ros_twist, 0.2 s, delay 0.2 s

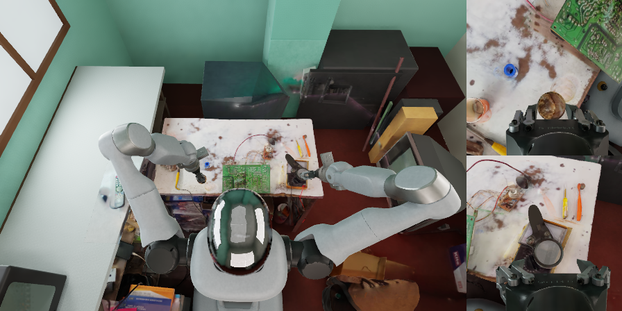R 435 -341 139, 45 12 -88, 27 -96 0, 91. L 426 196 66, 7 -13 -99, -86 -51 1, 49. Camera -138 6 1298, 50 2 -87, 3 -100 -1

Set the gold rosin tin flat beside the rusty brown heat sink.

right_twist: {linear: {x: 0.000, y: 0.000, z: 0.000}, angular: {x: 0.00, y: 0.00, z: 0.00}}
right_gripper: {position: 0.091}
left_twist: {linear: {x: 0.005, y: 0.010, z: 0.009}, angular: {x: 0.00, y: -0.02, z: 0.02}}
left_gripper: {position: 0.039}
